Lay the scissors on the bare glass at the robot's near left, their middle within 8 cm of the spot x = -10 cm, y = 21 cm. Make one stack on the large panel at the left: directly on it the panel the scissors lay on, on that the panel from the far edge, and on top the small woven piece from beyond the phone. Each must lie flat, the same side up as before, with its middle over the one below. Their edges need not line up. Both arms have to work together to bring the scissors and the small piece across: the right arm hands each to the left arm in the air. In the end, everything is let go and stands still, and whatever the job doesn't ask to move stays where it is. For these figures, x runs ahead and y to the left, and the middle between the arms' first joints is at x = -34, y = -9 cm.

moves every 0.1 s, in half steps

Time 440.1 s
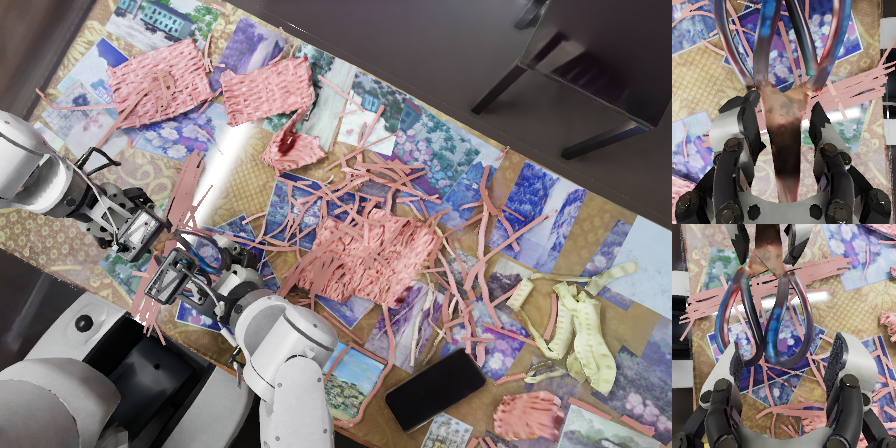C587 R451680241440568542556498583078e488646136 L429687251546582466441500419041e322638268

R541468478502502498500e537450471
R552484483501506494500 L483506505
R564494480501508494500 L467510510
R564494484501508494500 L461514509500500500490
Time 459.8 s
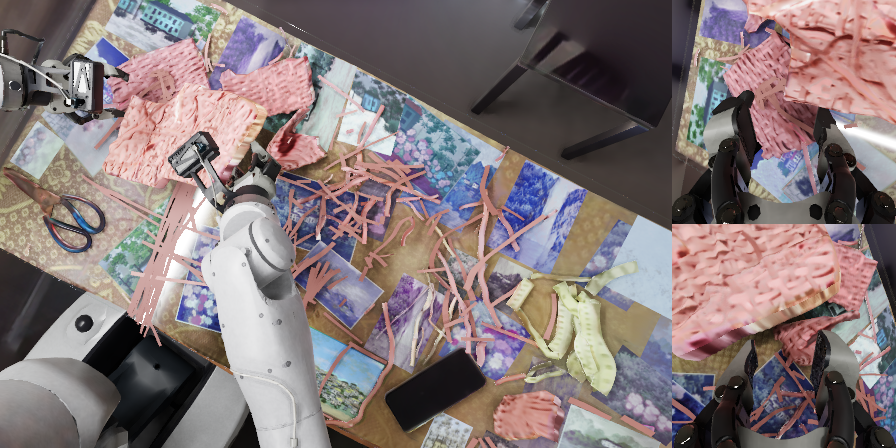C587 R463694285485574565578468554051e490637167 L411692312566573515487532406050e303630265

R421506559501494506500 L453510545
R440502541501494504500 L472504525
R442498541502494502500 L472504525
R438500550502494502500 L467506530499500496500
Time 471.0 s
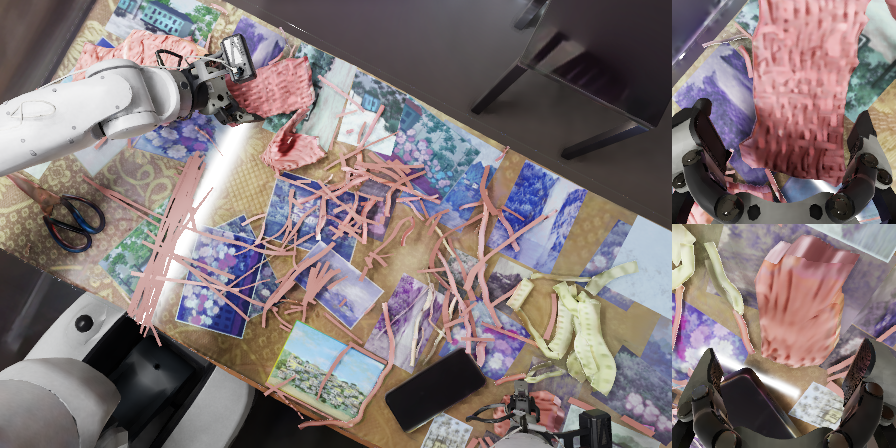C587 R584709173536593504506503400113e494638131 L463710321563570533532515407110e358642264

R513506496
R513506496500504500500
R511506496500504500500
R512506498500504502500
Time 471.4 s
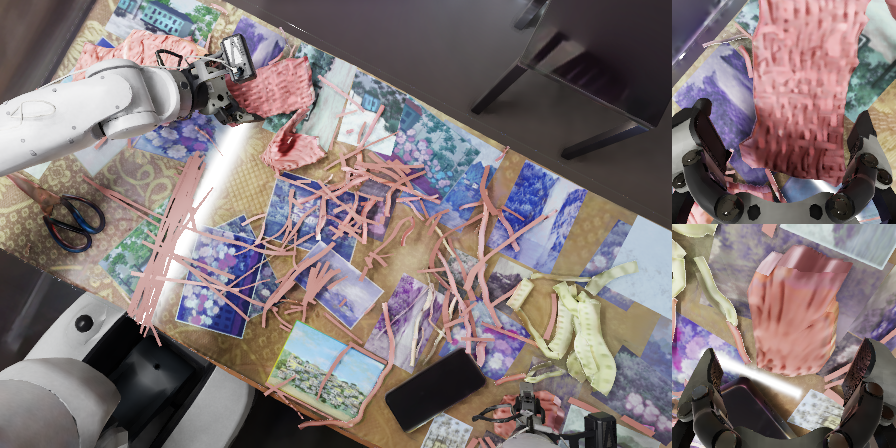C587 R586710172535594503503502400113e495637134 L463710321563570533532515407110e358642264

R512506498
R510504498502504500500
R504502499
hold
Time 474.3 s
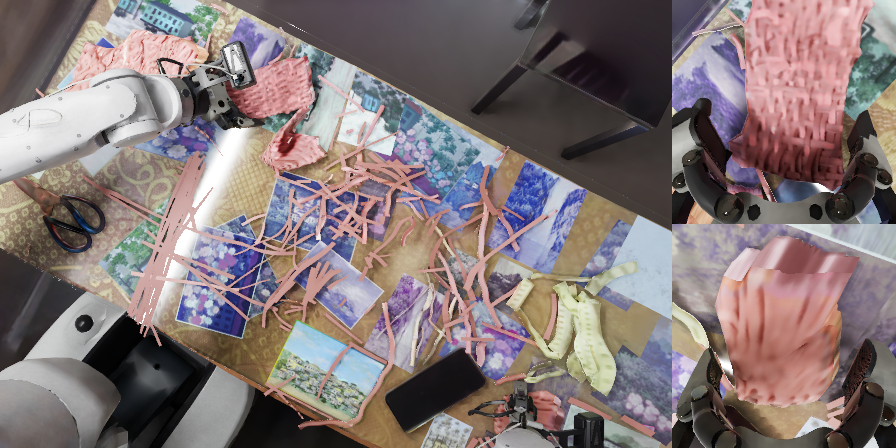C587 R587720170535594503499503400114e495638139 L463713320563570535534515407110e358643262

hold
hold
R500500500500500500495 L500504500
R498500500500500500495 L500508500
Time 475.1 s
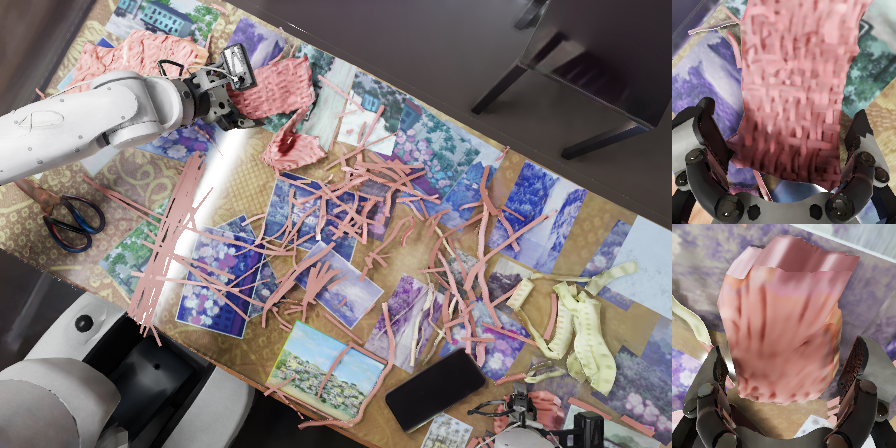C587 R587720170535594502499503400104e494639139 L463714320563570534534515407104e358644262

R498500498500500500493 L496498501500500500493
R500500498500500500493 L494498501500500500493
R500500498500502500493 L494498503500498500493
R500502498500502502493 L496500503500498500495
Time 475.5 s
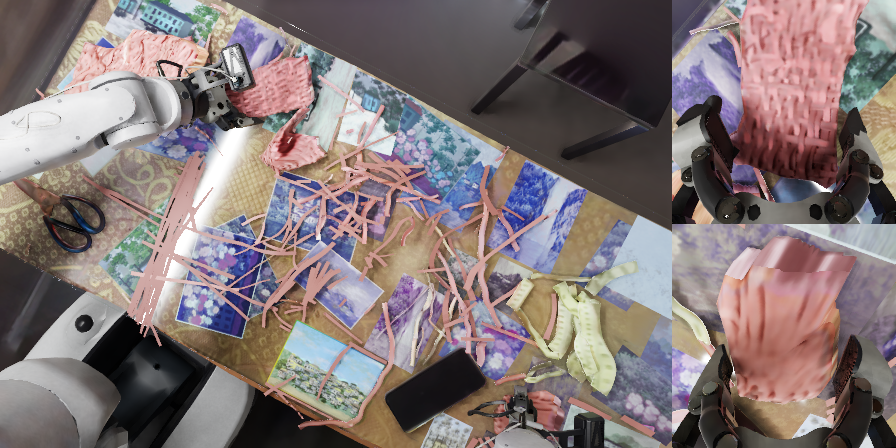C587 R587719170535593502498503400096e494639138 L462714319563570535534515407096e357644262

R498502500502500502493
R498502500500500500493
R496504501500500500493
R496504501500500500493
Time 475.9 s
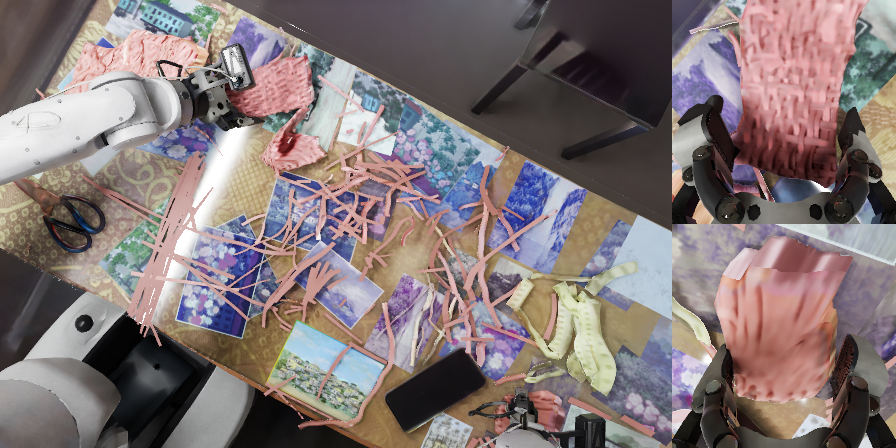C587 R587719170536593502498503400091e494639138 L462714319563570535534515407095e357644262

R496504501500500502495
R496504501500500502495
R498504500500500502506
R496504501
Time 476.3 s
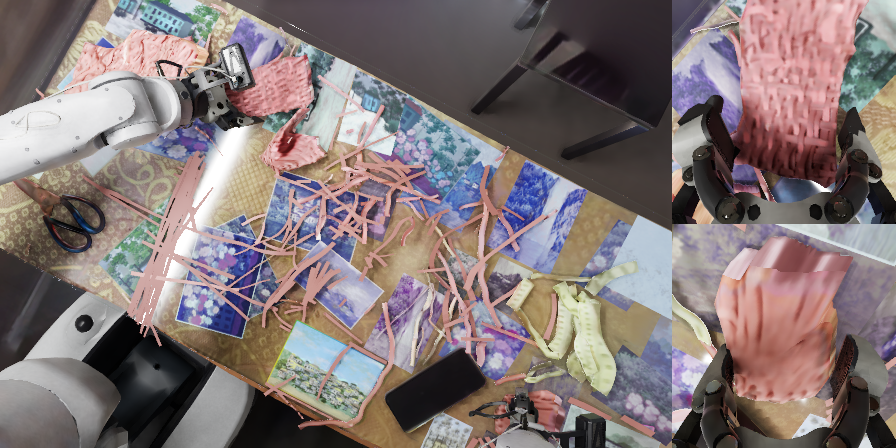C587 R587719170535593503498503400091e494639138 L462714319563570535534515407095e357644262

R496504501
R496504501
R496498501514500499500 L500500500500492500500
R496492501529500501500 L502500500500486500500
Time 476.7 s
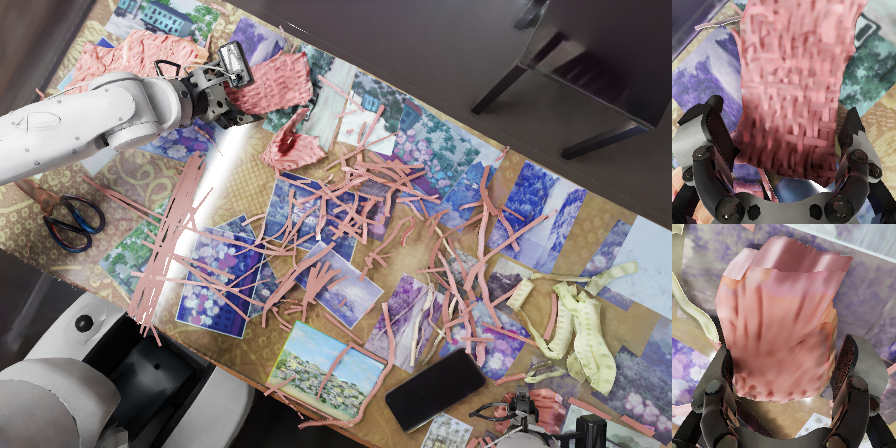C587 R587718171536593510499511401091e494639136 L462714320561569538538516409095e357644262

R498488490533500500500 L506502491498478500500
R498488488531500501500 L508502488500472500500
R492490489528502499500 L510500486500470500500
R488490492528504499500 L509502484498470500500
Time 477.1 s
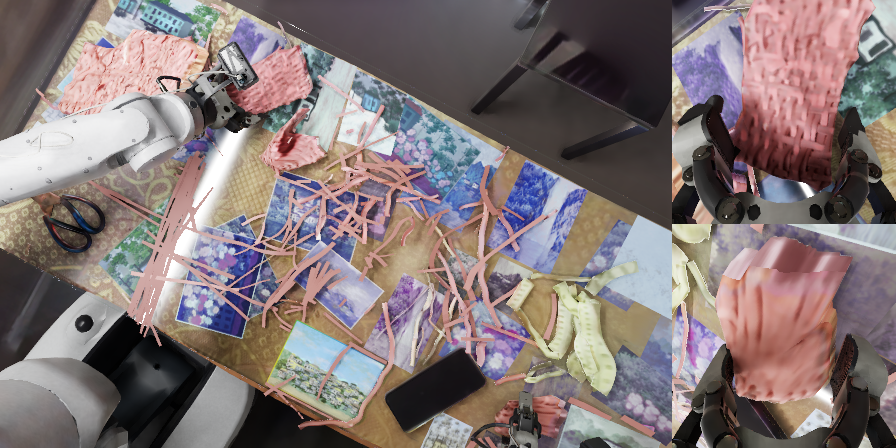C587 R586715171536589528499531405091e491641128 L462714320553569549555516418095e360646258

R481492497524504500500 L509500482498470498500
R476494502518506501500 L509502482498468498500
R473496507514506499500 L507504481498468500500
R474496511510506498500 L507502481498468500500
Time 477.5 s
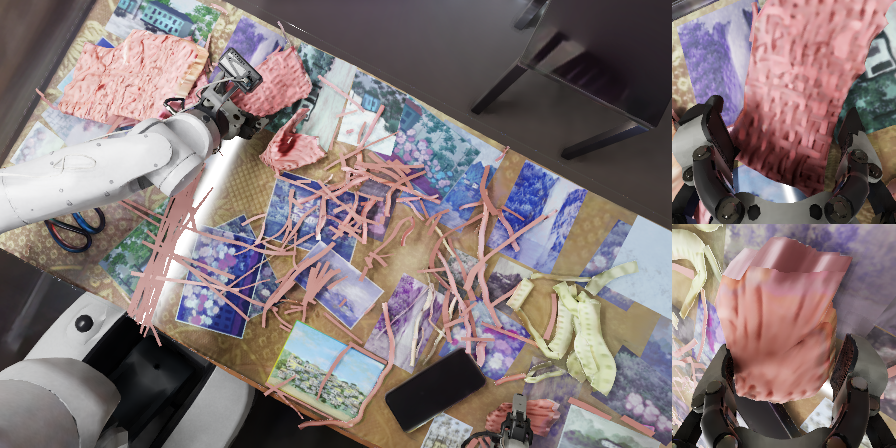C587 R582713172538583541495545411091e485645120 L463714318538569561575515436095e368647252

R474500511504506499500 L507500482498468500500
R472500515502504500500 L507502482498470500500
R471500517502504500500 L502502477500470500500
R472500515500506500500 L497502470500468500500
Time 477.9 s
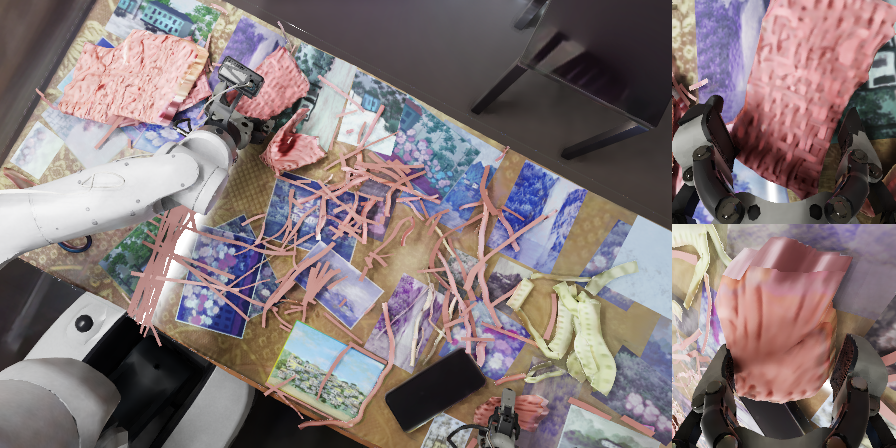C587 R576713175539583540492547412091e480648117 L462713315523569569588516455095e376645247

R472502515 L487502464498468500500
R473500517500504500500 L480502459498468498500
R483500509 L475504460498478498500
R492500503 L472506458498490500500
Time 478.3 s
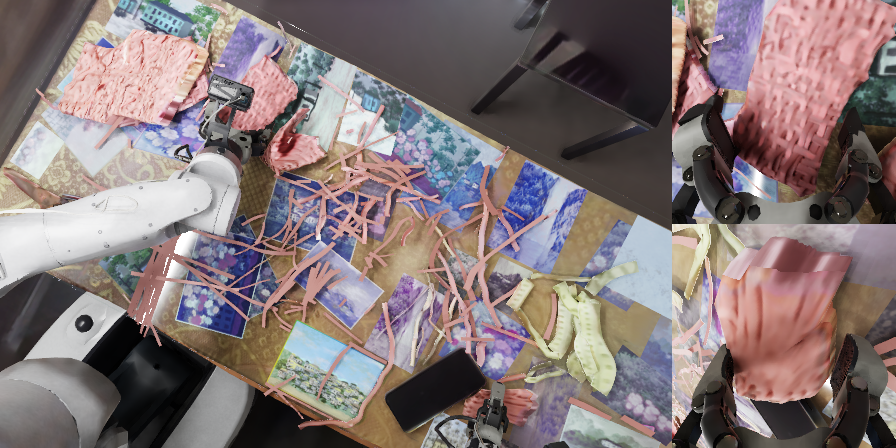C587 R572713177540583539490547412091e477650116 L458713308510568572595516472095e379646241

R500496498500502500514 L481502473496496501513
R500492498500502500513 L493502485496496499513
R502492500500500500509 L501488496498498498521
R502494502 L502480498500500498514
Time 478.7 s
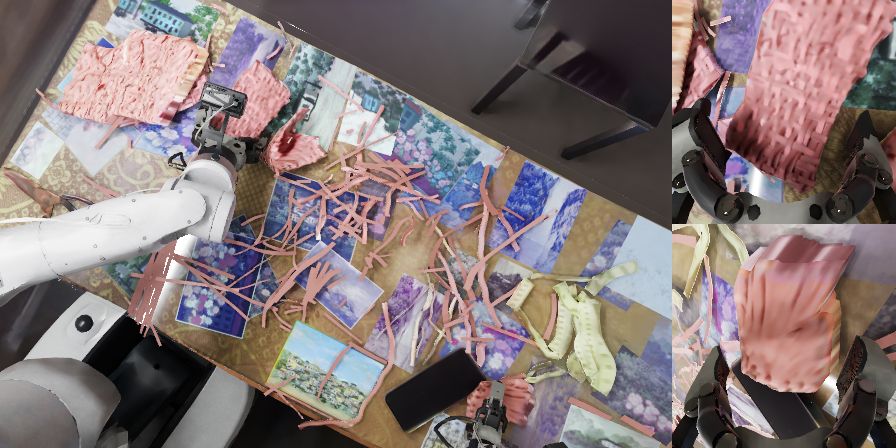C587 R572713177540583539489547412103e477650116 L456713306508570571595516474111e377649238

R504496499494500499500 L507482503502508498509
R502496502490500500500 L506492509499514496500
R502494502488500500500 L505498515499520494500e471520495
R505494503486500499500 L506496521499526494500e465522496
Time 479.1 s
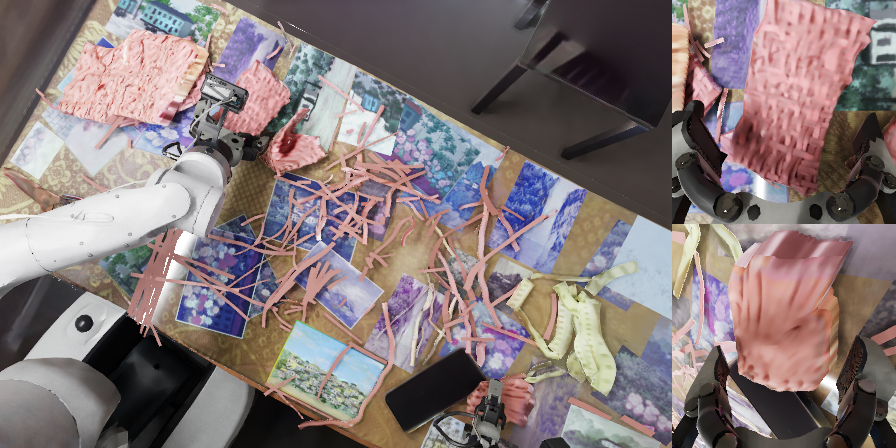C587 R571714177539586533488540409103e479649117 L458711308520570569591513461119e372652238

R505494503486498499500 L504500522499526492500
R503494506488498500500 L502498524501526492500
R506492501492500499500 L501498516499516496500
R506494501491500497505 L501496514499512496500
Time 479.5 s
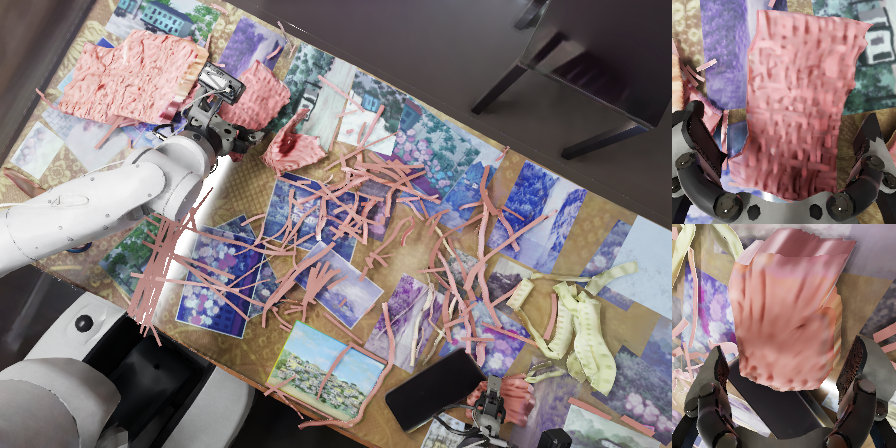C587 R571714178538588526488533406104e481648118 L458711311532569564585509448119e365655240

R504496499489500498505 L508494513499516494500
R502496502490500500500 L505494517501516494500
R506492501e502502512 L502496510502510498500
R506492501494500499500e504502513 L501496508500508498500
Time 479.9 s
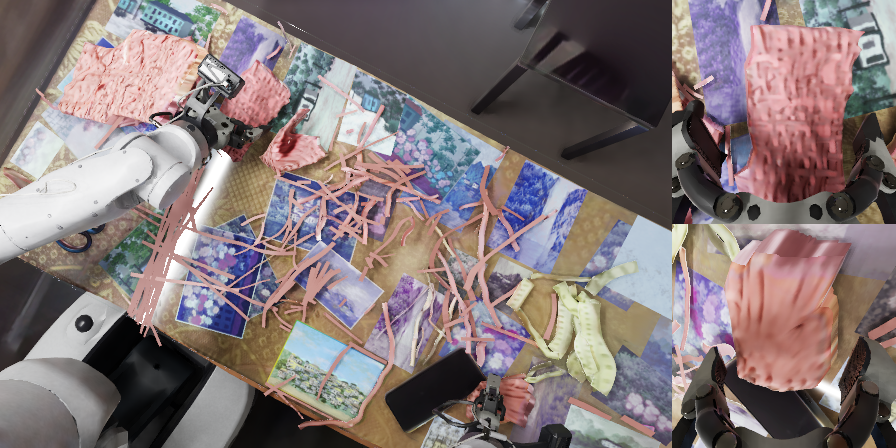C587 R571714177538590521489527405107e482648119 L459711313540569561580507441119e362655242

R503496504490500500500 L506496509499512496500
R503498504486498501500 L502496510502508498500
R505496503486500501500 L501494506
R506494501487500498500 L506494499
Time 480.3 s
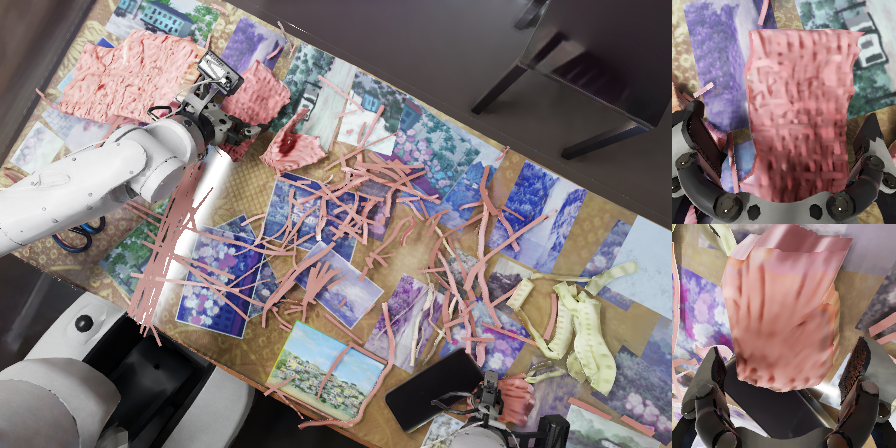C587 R570715178537592514488519403107e484647122 L459711315543568559577506437119e361655243

R504494501487500498500 L506494499
R506496499492500499500 L504494499
R506494501e500502510 L504496499
R508494499e497504505
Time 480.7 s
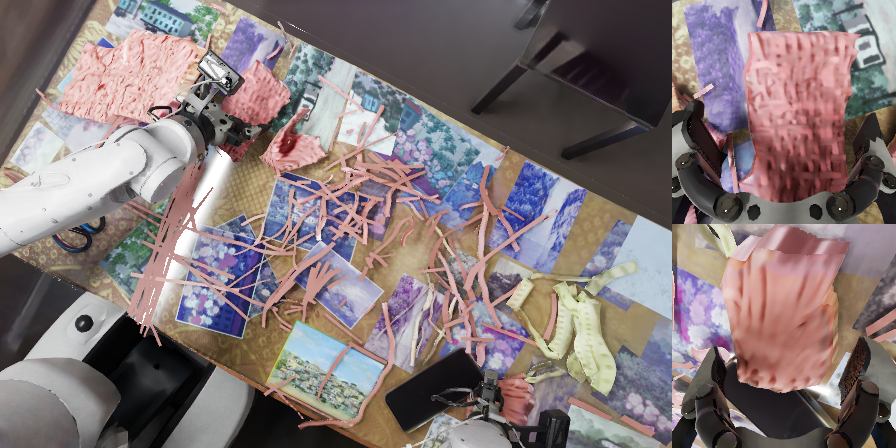C587 R570715178537593508489513402107e485646124 L459711314544568559577506436119e361655243

R502496502
R502496502
R504494501
R504496499
R504496499
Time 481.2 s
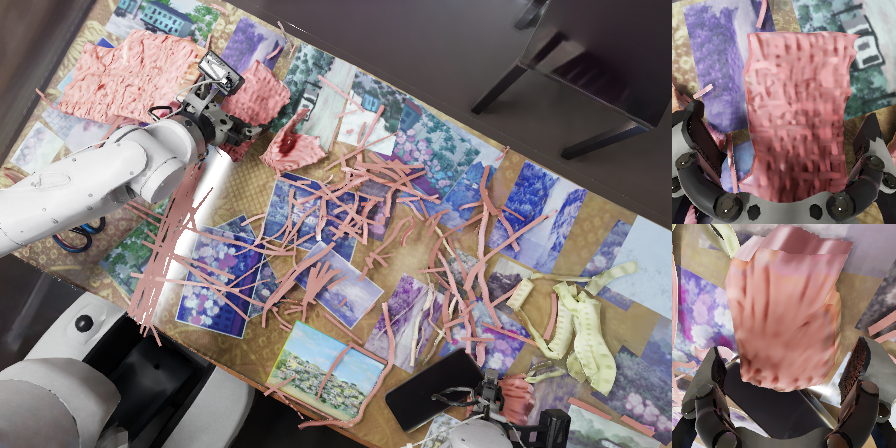C587 R570714178537593509489514402107e485647124 L459710314544568559577506436119e361655243

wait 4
R500506498
R502512498
R502516498
R500514498
R500514498
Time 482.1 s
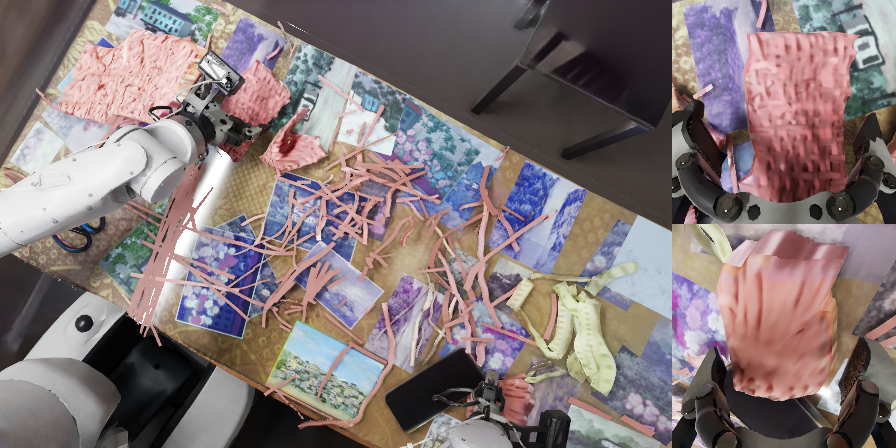C587 R571716177537592509489514402107e485647125 L459710314544568559577506436119e361655243

R500512500
R498510502
R499508504e490514512
R498508502e490514512
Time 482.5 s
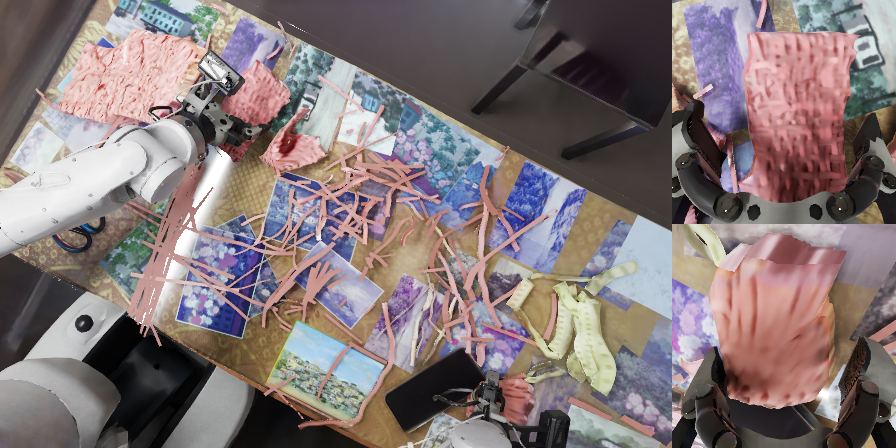C587 R572717177538592508489513401107e484648126 L459710314544568559577506436119e361655243

R495510505
R496510503
R498508502
R500500500
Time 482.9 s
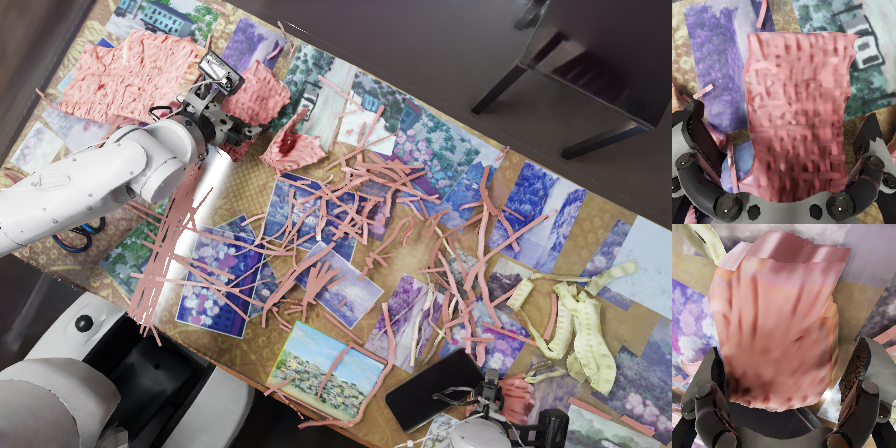C587 R572718177538592509489514402108e484649127 L459710314544568559577506436119e361655243

R500500500
hold
hold
R498500500500500500494 L517506513500506500500
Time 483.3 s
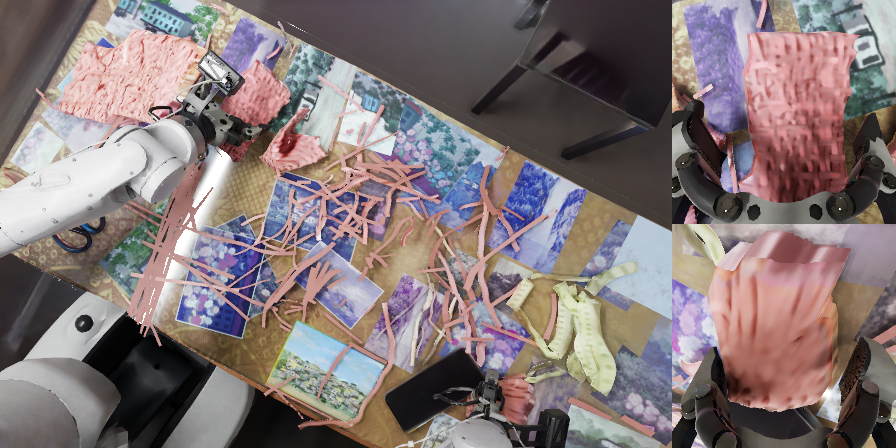C587 R572718177537592509488514402108e484649127 L459710314544568559577506436119e361655243

R498498500500500500494 L534510529500510500500
R500498500500500500494 L521504525
R500498500500500500488 L518504523500504500500
R500498500500500500488 L522510520500508500500
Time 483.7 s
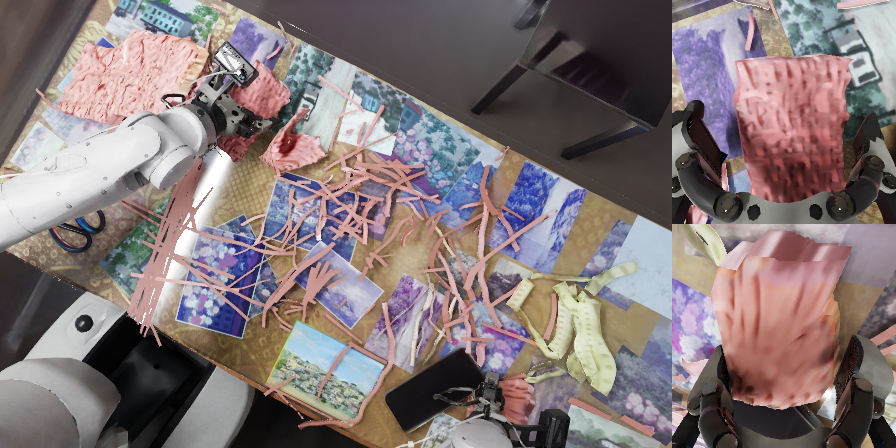C587 R572718177537592509488514402098e484649127 L464712318547568556573506432119e367651246

R500498500500500500488 L522510522500506500500
R498498500500500500488 L518506519500504500500
R498500500500500500494e491510508 L513510514
R500500500500500500494e491510508 L506512511
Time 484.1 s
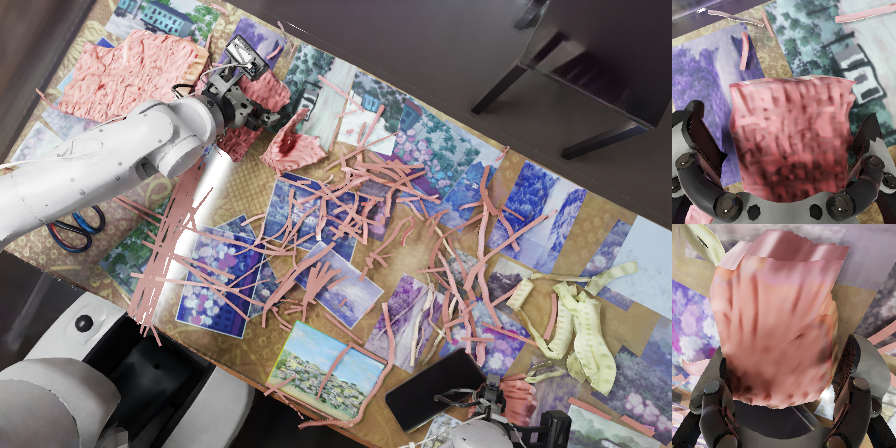C587 R572717176538592508489513402094e484649127 L468714322550567555570506429119e373646249

R497502505502500500494 L503512506
R498502500500500500504 L503510506
L500504502498500500494
L498498498498500500494
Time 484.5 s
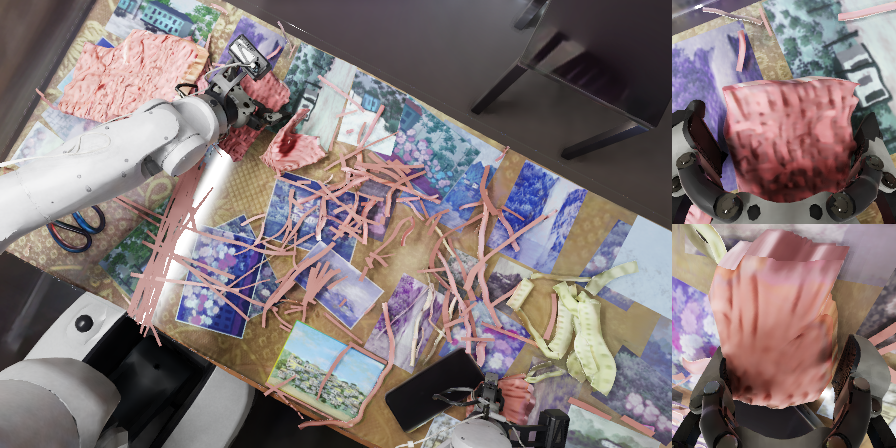C587 R572718177538592509489514402094e483650128 L469716323550568554570506429116e375644249

L495494497500500500488
L493500495500500500488
L493502497498500500488
Re495506507 L494504499498500500488
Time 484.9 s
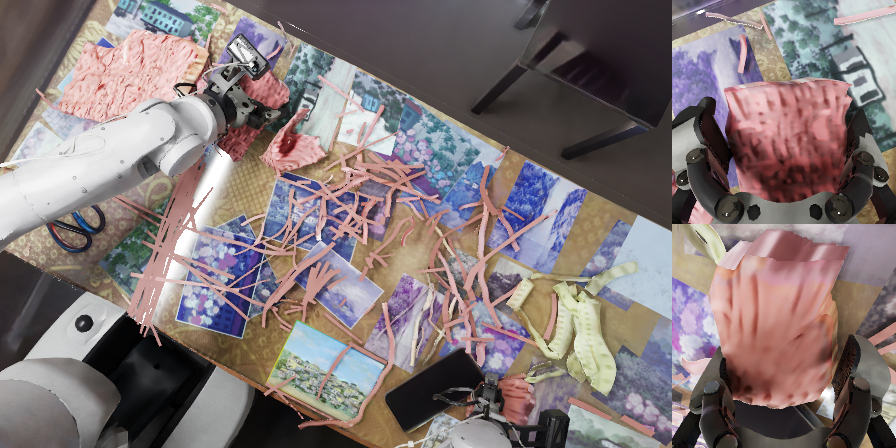C587 R572718177538592508489514402094e483650128 L469714322550568554570506428104e374645249

Re495506507 L494506499498498500491
L496506499500498500492
L496506499500500500494
L495506497498500500494
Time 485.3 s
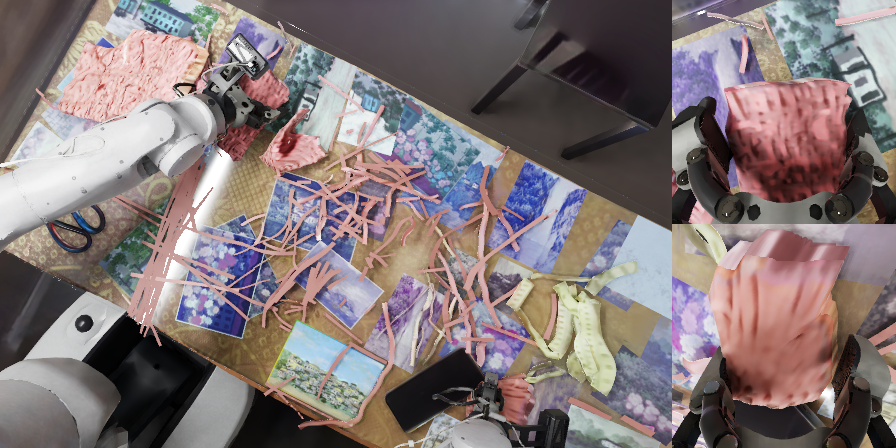C587 R572718177537592509488514402094e482651129 L469714323550567555570506429104e374645249

L496506499498500500504
L498506498
L498506498
L496506499
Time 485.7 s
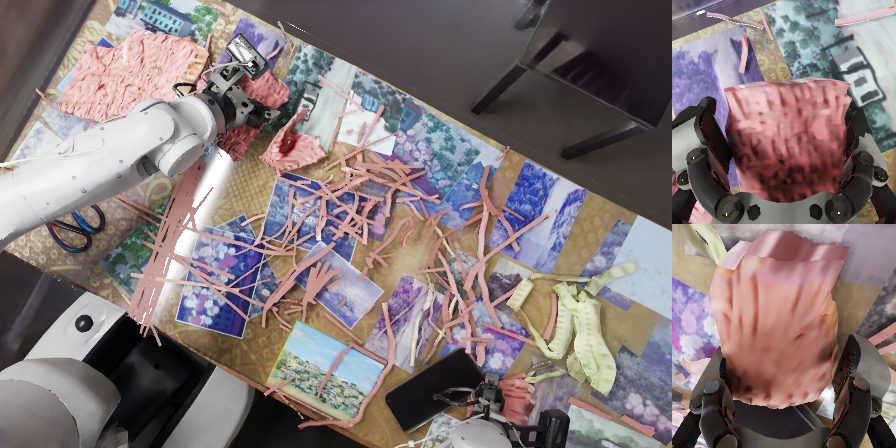C587 R572718177538592509488514402094e482651129 L469714323550567554570506429104e373646249

L496506499
R500484500 L495488497
R500468500 L495472495
R504458499 L497458496
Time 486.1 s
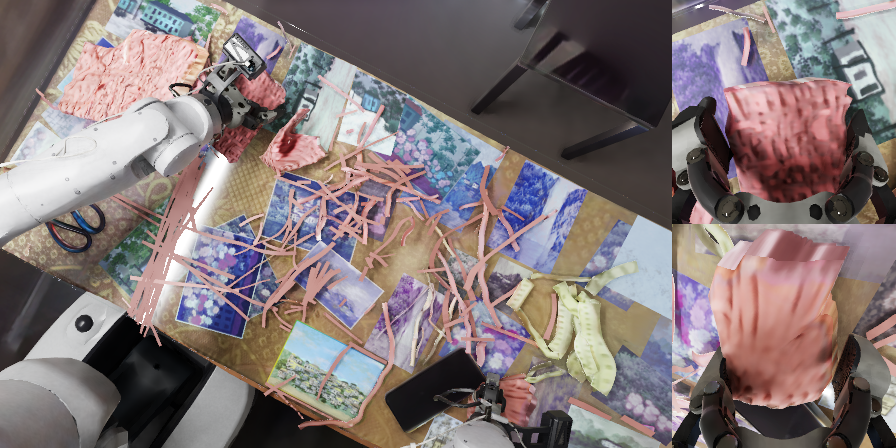C587 R571714178537592509488514402094e483650128 L467712321549569553570505429104e371647249

R504460497 L504450499
R503476495 L504468501
R503492495e496504503 L504484501
Re495506505 L502492502
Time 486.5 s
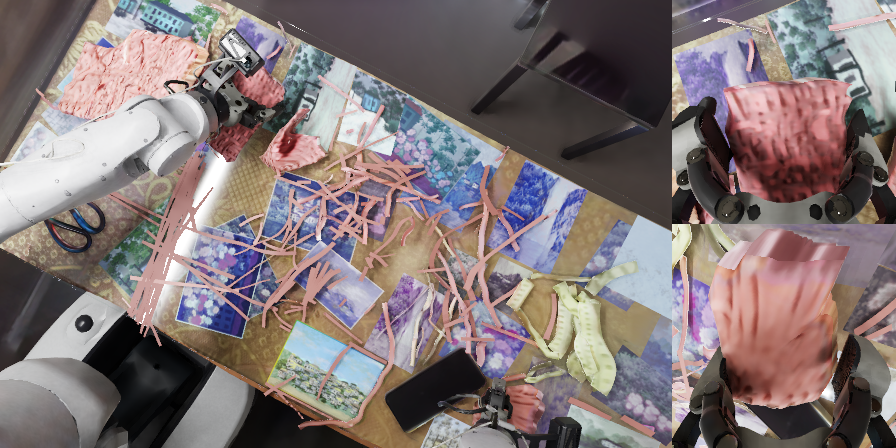C587 R572710177538592508489514402094e483649127 L467708321549569553570505429104e369648249

R496502503 L503492504
L503490504
L503492504
L502494502
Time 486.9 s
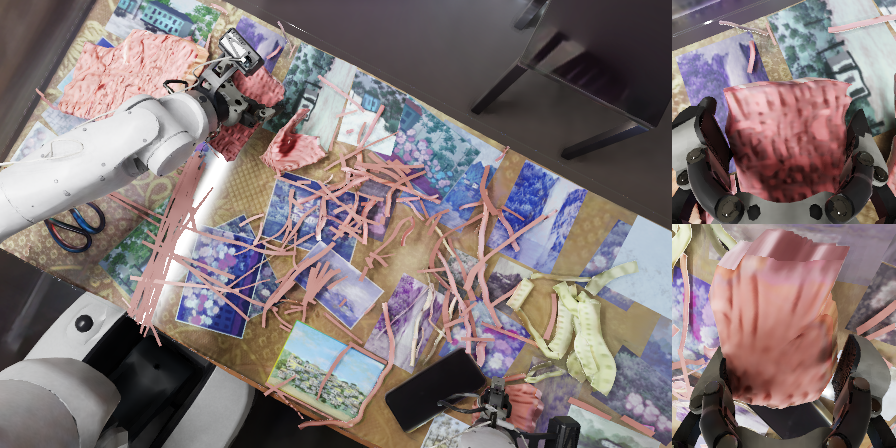C587 R572710177538592509488514402094e483649127 L467708321550568554570505429104e368649249

L502496502
L502496502
hold
R497482505500496498500 L488478502
R491464508501494496500 L476458500
R484464515502488489500 L454456506500502502500
